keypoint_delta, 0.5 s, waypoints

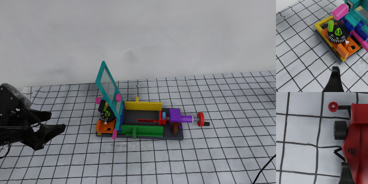R 610 531 413, -5 92 38, 99 0 11, 40. L -236 371 251, 49 63 60, 78 0 -63, 58. Camera 577, -3 72 69, 100 4 0

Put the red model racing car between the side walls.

R485489508541500504462499497 L500500500503500497496500503
